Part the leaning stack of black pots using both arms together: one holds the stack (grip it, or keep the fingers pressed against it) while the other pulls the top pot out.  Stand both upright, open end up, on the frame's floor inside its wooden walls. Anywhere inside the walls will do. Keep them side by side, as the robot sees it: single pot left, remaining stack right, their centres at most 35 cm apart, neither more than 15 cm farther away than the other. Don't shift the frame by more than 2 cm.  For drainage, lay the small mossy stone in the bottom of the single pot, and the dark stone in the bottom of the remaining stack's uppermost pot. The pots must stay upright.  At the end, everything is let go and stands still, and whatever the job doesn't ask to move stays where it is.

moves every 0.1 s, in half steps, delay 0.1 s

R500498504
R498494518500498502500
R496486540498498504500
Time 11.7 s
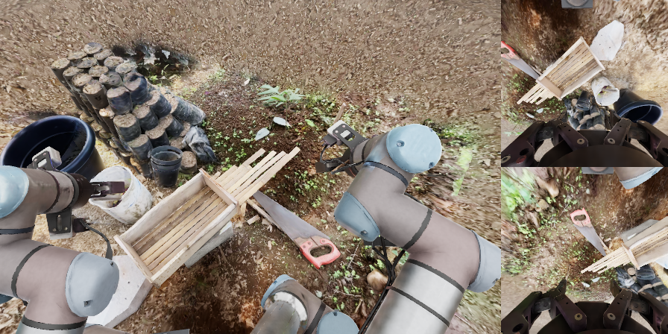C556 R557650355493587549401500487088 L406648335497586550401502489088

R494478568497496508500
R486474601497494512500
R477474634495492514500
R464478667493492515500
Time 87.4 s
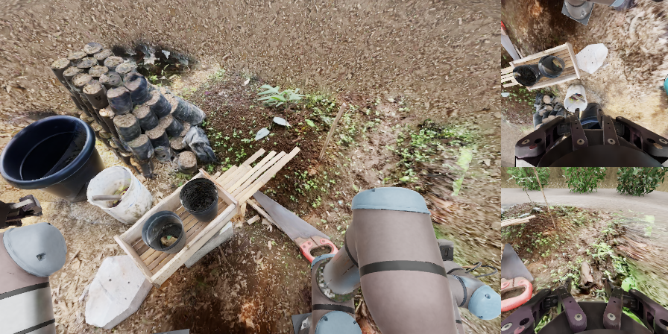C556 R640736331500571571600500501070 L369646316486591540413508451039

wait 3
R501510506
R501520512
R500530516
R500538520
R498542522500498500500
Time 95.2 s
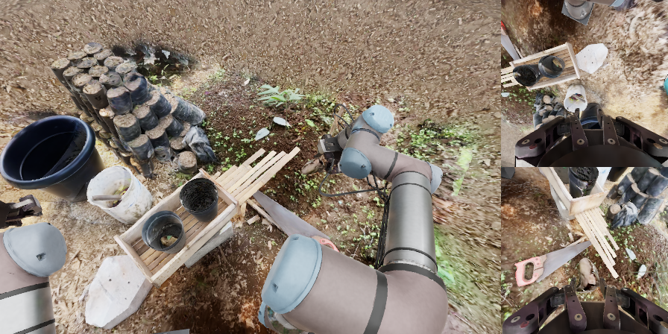C556 R555698391475595519470474592051 L369646316486591540413508451039

R230474506510384461490
R281480501507406469490
R264476486509402469490
R252474470511398467490
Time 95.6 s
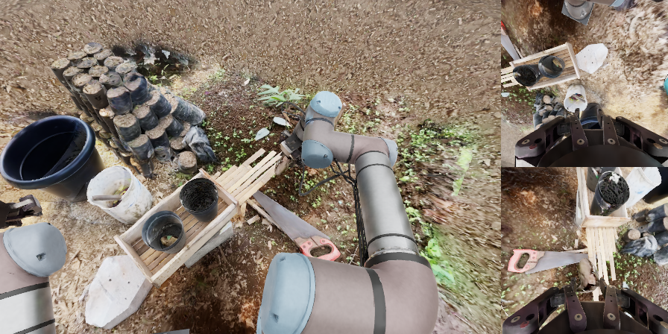C556 R526696393482598513431478569051 L369646316486591540413508451039

R302478471508418475490
R283474455511410473490
R273472440513406473490
R256468423515400471490
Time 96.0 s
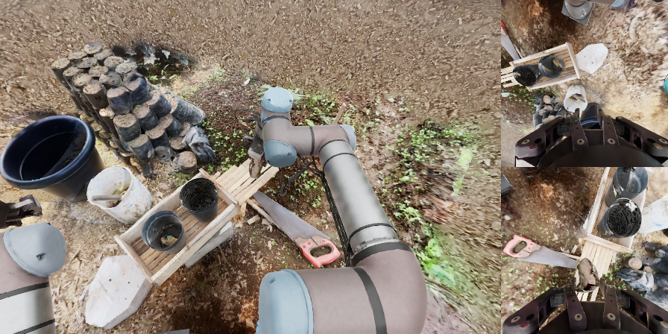C556 R500692389489599511408485537051 L369646316486591540413508451039

R305474433512420477490
R308474423512422477490
R319474416512424477490
R322472411514426479490
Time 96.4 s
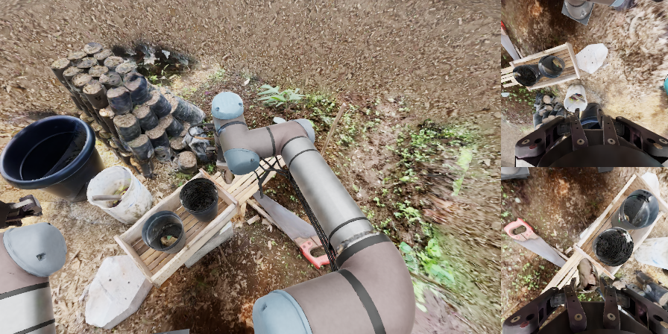C556 R474689380494599514400494502051 L369646316486591540413508451039

R336474410514430481490
R361478418512442483490
R397484438509456489490
R434490458505472492490
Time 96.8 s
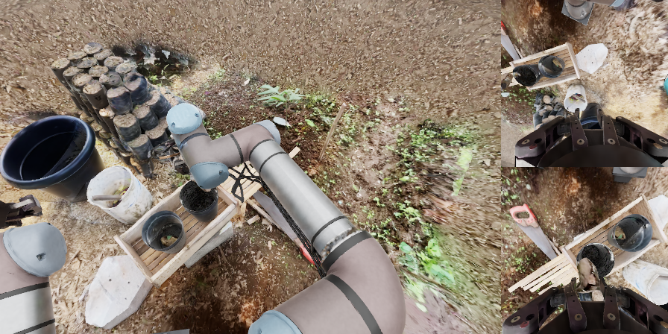C556 R455686370497598518403502475051 L369646316486591540413508451039

R462494476503484494490
R481498488502492496490
R491500493
R496500498
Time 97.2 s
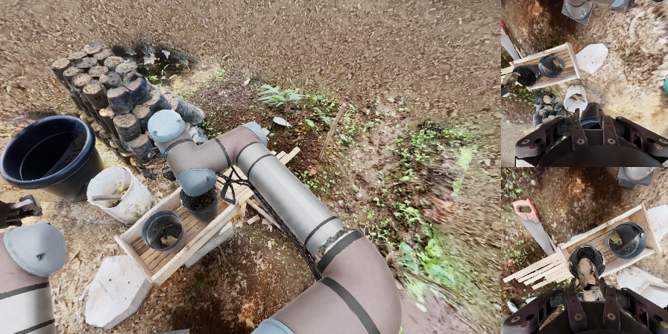C556 R451685367498598519405504468051 L369646316486591540413508451039

hold
hold
hold
hold
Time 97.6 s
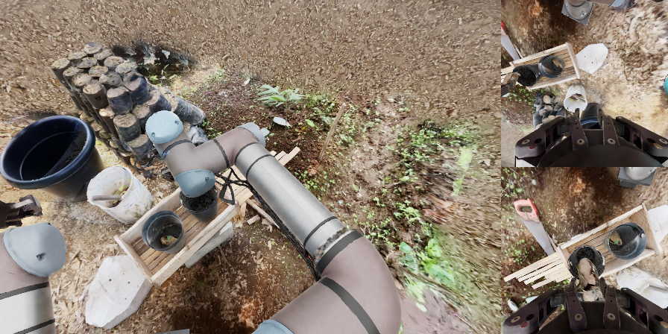C556 R451685367498598520405505468051 L369646316486591540413508451039

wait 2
R500512502
R500524504
R502536504
R502546504
R501548506
R501550506
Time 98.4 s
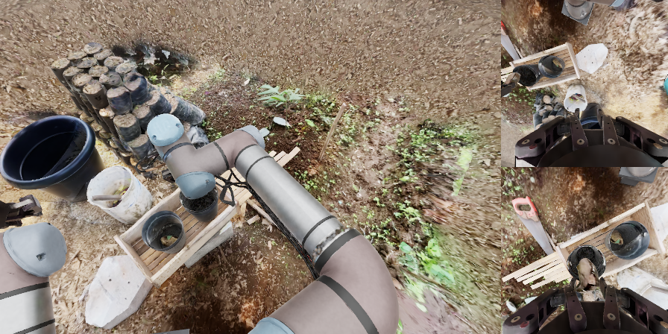C556 R451689368498598520405505468051 L369646316486591540413508451039

R501552506
R501546506
R502546504
R502546504
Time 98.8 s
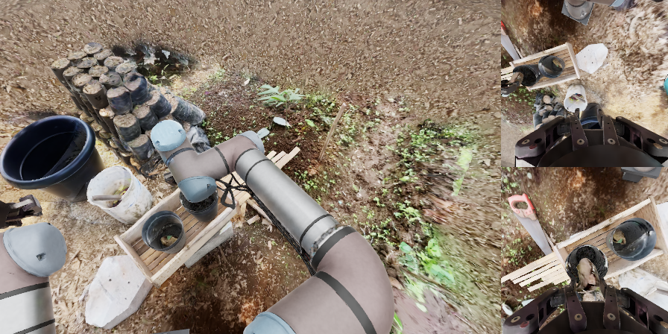C556 R451695369498598520405505468051 L369646316486591540413508451039

R504548502
R504550502
R504552502
R502552502
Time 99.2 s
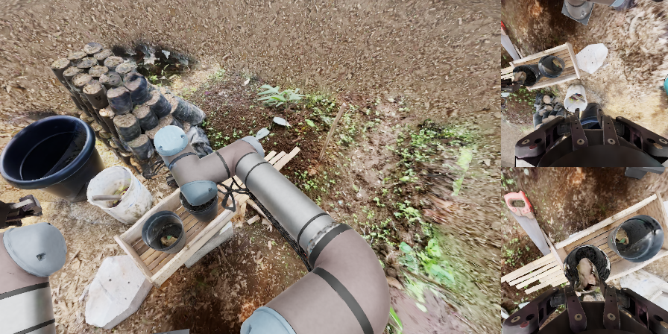C556 R451700369498598520405505468051 L369646316486591540413508451039

R502554502
R502548500
R502548500
R504548500
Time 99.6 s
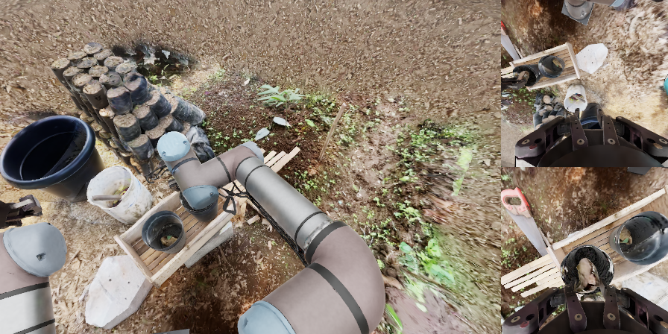C556 R451706369498598520405505468051 L369646316486591540413508451039

R504548500
R504550500
R504552500
R502552500
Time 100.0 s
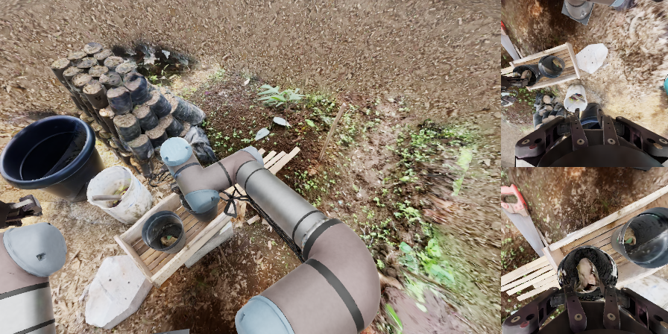C556 R451711370498598520405505468051 L369646316486591540413508451039

R502552500
R502546500
R502542500
R504536500
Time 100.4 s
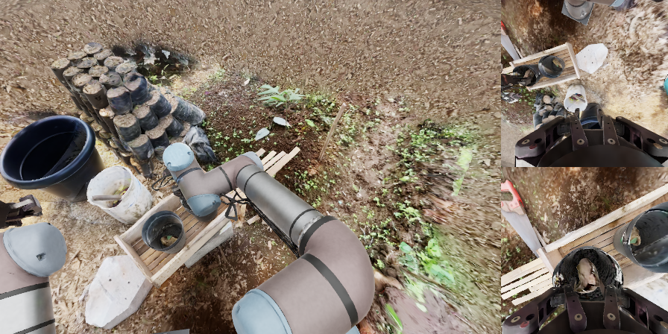C556 R451717370498598520405505468051 L369646316486591540413508451039

R504534500
R502532500
R502532500
R502530500
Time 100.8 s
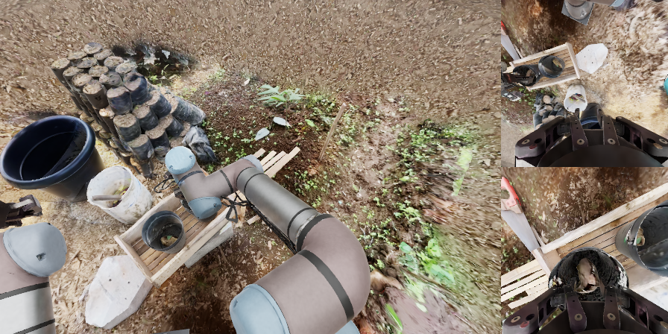C556 R451721370498598520405505468051 L369646316486591540413508451039

R502524498
R502518498
R502512498
R502506498
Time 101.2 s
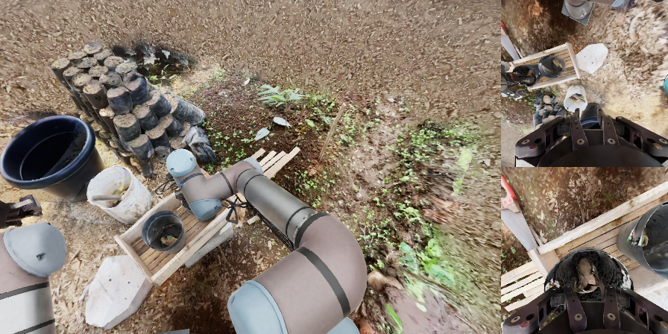C556 R451723370498598520405505468051 L369646316486591540413508451039

R502504498498500500514
R502502498498500500507
R502502498498500500507
R500500498500500500507
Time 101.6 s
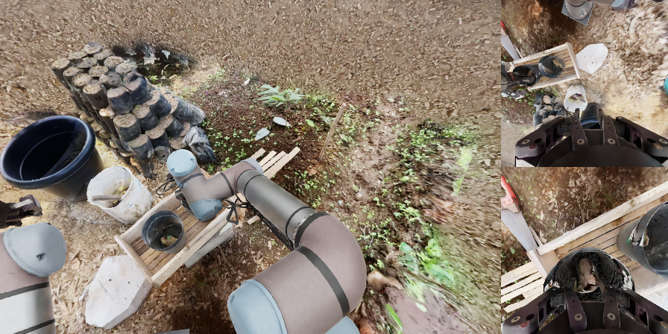C556 R452724370498598519405505468054 L369646316486591540413508451039

hold
hold
R500486500
R498474500
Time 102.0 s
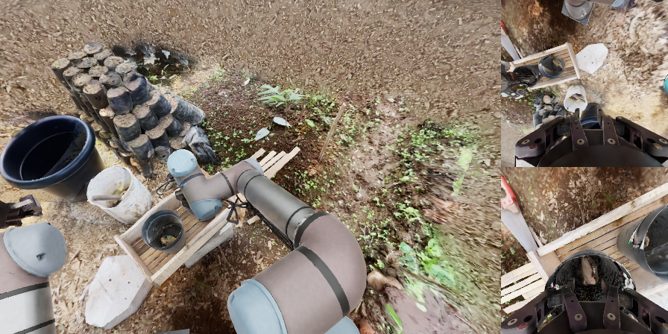C556 R452724370498598519405505468058 L369646316486591540413508451039

R498462500
R498452500
R498448500
R498446500
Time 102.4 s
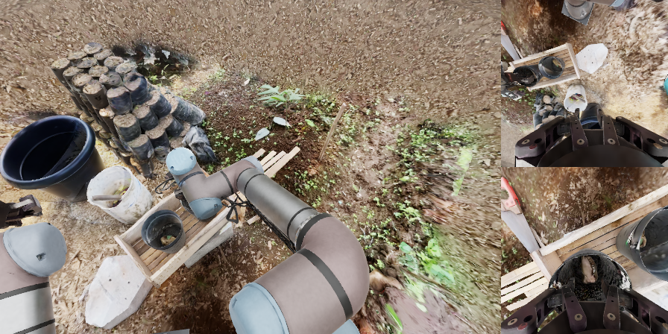C556 R452720370498598519405505468058 L369646316486591540413508451039

R496446500
R496446500
R496446498500500502530
R496446498500500502530
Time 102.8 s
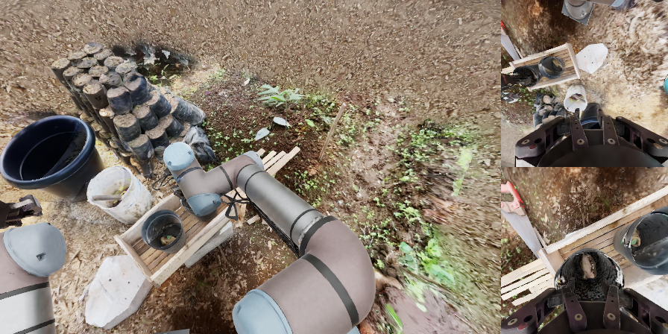C556 R451714370498598519405505468058 L369646316486591540413508451039

R498446498500500500530
R498446498500500500530
R498446500500500500515
R498446500
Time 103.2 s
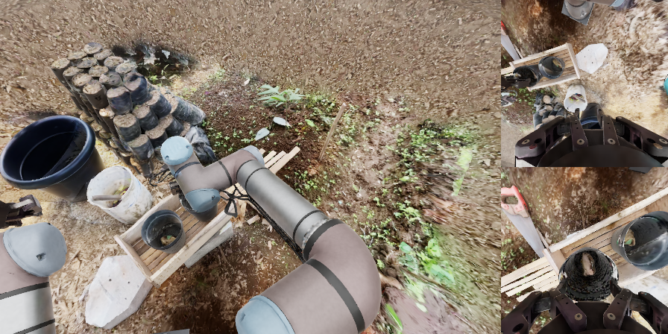C556 R451709369498598519405505468088 L369646316486591540413508451039

R498458500
R498470500
R498482500
R498488500
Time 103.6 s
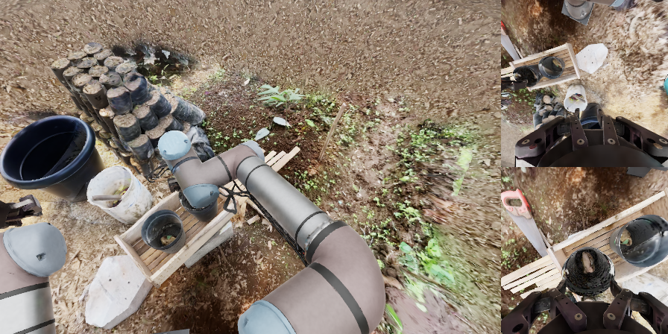C556 R451704369498598519405505468088 L369646316486591540413508451039

R498492500
R498496500
hold
hold
